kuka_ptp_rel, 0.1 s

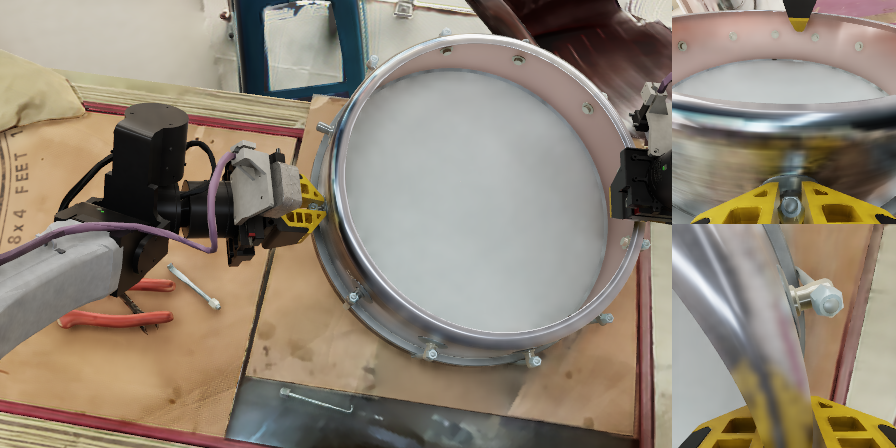R joints 4 117 104 -65 -8 1, 439 -256 122, 19 16 -97, 8 -99 -14, 15. L joints -13 98 55 9 54 40, 377 84 166, 29 -90 -32, -95 -24 -20, 11. Camera -34 -10 888, 48 8 -87, 12 -99 -3

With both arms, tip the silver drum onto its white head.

R: PTP_REL {A1 0.45, A2 2.22, A3 2.71, A4 -2.99, A5 1.59, A6 0.99}
R: GRIP(0.0)
L: PTP_REL {A1 0.50, A2 3.60, A3 0.38, A4 3.33, A5 2.27, A6 -2.77}
L: GRIP(0.0)
